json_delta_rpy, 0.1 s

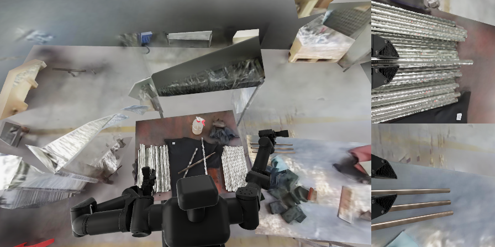R 437 -699 81, 3 -62 -79, -99 9 -11, 26. L 265 284 69, 62 2 -79, 4 -100 0, 14. Camera 61 35 1336, 42 -2 -91, -6 -100 0

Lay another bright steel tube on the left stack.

{"right": {"grip": 0.25}, "left": {"position": {"x": 0.0, "y": -1.3, "z": -7.2}, "rotation": {"roll": 0.0, "pitch": 0.0, "yaw": -0.2}, "grip": 0.00}}
